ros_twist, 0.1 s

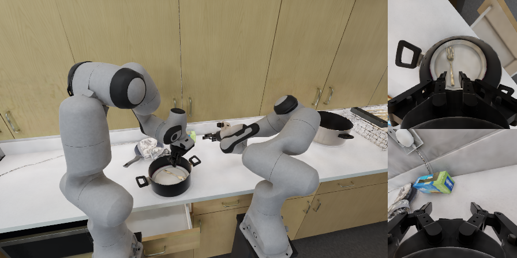R 665 -235 76, 63 53 -58, 25 -84 -49, 85. L 381 21 150, 6 6 -100, -70 72 0, 28. Camera -451 86 889, 83 -16 -53, -19 -98 0

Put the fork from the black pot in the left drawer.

right_twist: {linear: {x: 0.000, y: 0.000, z: 0.000}, angular: {x: 0.00, y: 0.00, z: 0.00}}
right_gripper: {position: 0.085}
left_twist: {linear: {x: -0.003, y: 0.000, z: 0.002}, angular: {x: 0.00, y: 0.00, z: 0.00}}
left_gripper: {position: 0.028}
